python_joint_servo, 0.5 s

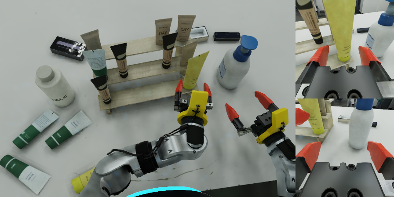R joints 11 -32 -24 -15 36 18 29, 293 -261 89, 95 27 -18, 27 -96 -1, 87. L joints -60 -3 -63 11 -54 18 68, 343 -131 118, 95 -25 -18, -25 -97 -1, 56. Camera 83 20 639, 41 -5 -91, -12 -99 0
right.servo_j([0.189, -0.563, -0.412, -0.264, 0.628, 0.308, 0.514])
right.gripper.move(0.087)
left.servo_j([-1.055, -0.060, -1.093, 0.193, -0.948, 0.308, 1.195])
left.gripper.move(0.056)

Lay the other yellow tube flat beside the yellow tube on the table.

left.servo_j([-1.152, -0.160, -1.043, 0.588, -0.918, 0.169, 0.967])
left.gripper.move(0.054)
